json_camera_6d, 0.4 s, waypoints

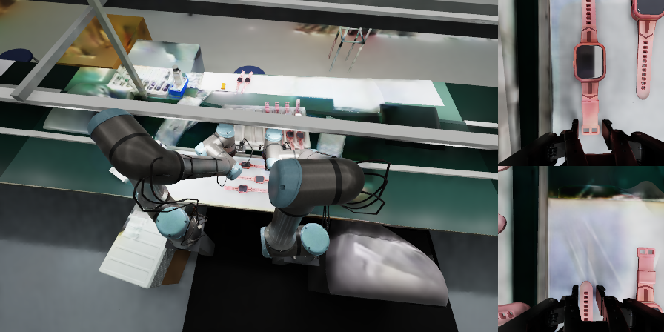R 102 4 1181, -2 47 88, -9 88 -47, 28. L -109 -16 1186, -3 47 88, -9 88 -47, 36. Camera 1058, 2 -47 -88
{"right": {"position": [0.102, 0.004, 1.181], "rotation": [0.996, 0.090, -0.021, -0.090, 0.880, -0.466], "gripper": 0.028}, "left": {"position": [-0.109, -0.016, 1.186], "rotation": [0.995, 0.094, -0.021, -0.093, 0.877, -0.470], "gripper": 0.036}}

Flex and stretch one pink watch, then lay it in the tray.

{"right": {"position": [0.102, 0.002, 1.180], "rotation": [0.997, 0.076, -0.013, -0.073, 0.880, -0.470], "gripper": 0.028}, "left": {"position": [-0.108, -0.016, 1.188], "rotation": [0.995, 0.094, -0.023, -0.094, 0.878, -0.469], "gripper": 0.036}}
